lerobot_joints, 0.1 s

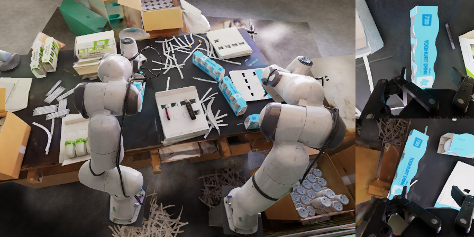R joints 33 11 -52 -124 15 131 28, 535 -468 190, 4 3 -100, 84 54 5, 88. L joints -9 24 14 -107 -4 131 3, 636 354 144, 1 4 -100, -2 100 4, 88. Camera -172 43 1151, 50 2 -87, 7 -100 2
{"right_j1.pos": 32.8, "right_j2.pos": 10.5, "right_j3.pos": -51.8, "right_j4.pos": -123.9, "right_j5.pos": 14.5, "right_j6.pos": 131.5, "right_j7.pos": 28.2, "right_grip.pos": 99, "left_j1.pos": -9.3, "left_j2.pos": 23.9, "left_j3.pos": 13.8, "left_j4.pos": -107.1, "left_j5.pos": -3.5, "left_j6.pos": 131.3, "left_j7.pos": 3.5, "left_grip.pos": 100}

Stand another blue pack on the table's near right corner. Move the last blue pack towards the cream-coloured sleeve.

{"right_j1.pos": 32.6, "right_j2.pos": 14.8, "right_j3.pos": -46.1, "right_j4.pos": -118.2, "right_j5.pos": 13.9, "right_j6.pos": 128.2, "right_j7.pos": 12.3, "right_grip.pos": 100, "left_j1.pos": -7.6, "left_j2.pos": 27.0, "left_j3.pos": 12.5, "left_j4.pos": -104.3, "left_j5.pos": -6.8, "left_j6.pos": 130.7, "left_j7.pos": 5.4, "left_grip.pos": 100}
